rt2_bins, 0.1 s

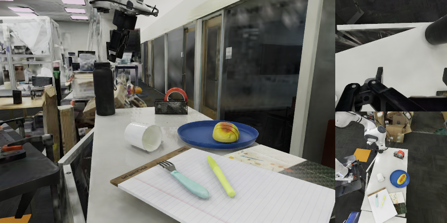R 490 35 236, -12 32 -94, 74 66 14, 88. Camera 34 -698 238, 68 70 -22, 72 -70 0

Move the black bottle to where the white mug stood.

0 131 138 131 124 126 134 0
